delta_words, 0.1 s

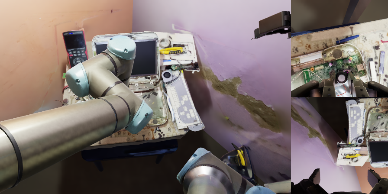R 329 343 354, -10 88 46, -99 -4 -14, 88. L -66 725 300, -12 97 -19, -99 -10 13, 26. Camera 767, 7 89 45, 100 -8 0

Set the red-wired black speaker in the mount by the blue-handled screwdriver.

L left 1 up 17 near 23 tipaway 1 ccw 8 tipright 5 close 25
